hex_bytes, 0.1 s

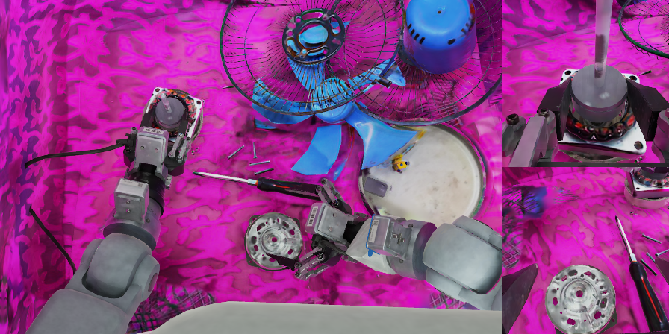R 38 1089 124, -76 61 23, 29 0 96, 100. L -128 1125 303, 16 47 87, 98 1 -18, 47. Camera 1202, 0 98 19, 100 0 0

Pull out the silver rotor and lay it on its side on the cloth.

80080080080080080000082F7FF7E8800800800AE2
